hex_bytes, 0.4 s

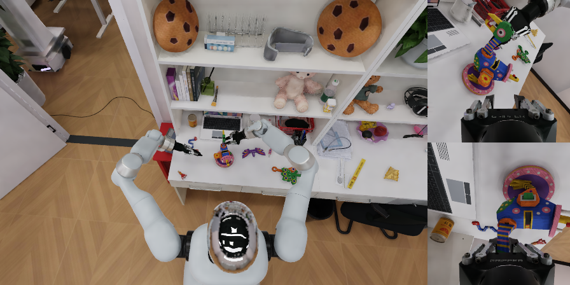R 59 1280 732, -71 70 8, 4 15 -99, 22. L -96 1262 639, 85 53 -5, 34 -62 -71, 38. Camera 1442, -1 87 49, 100 1 0

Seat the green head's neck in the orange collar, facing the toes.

7FF7F28066C57B26BEFFF8008008008008008009EF
